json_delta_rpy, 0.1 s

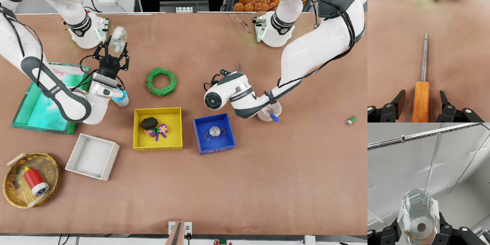R 288 -232 340, -76 41 51, 15 87 -47, 55. L 310 242 22, -59 33 -74, 49 87 0, 55. Camera 860 33 1039, -32 -1 -95, 0 100 -1

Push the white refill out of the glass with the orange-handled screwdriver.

{"right": {"grip": 0.17}, "left": {"grip": 0.63}}
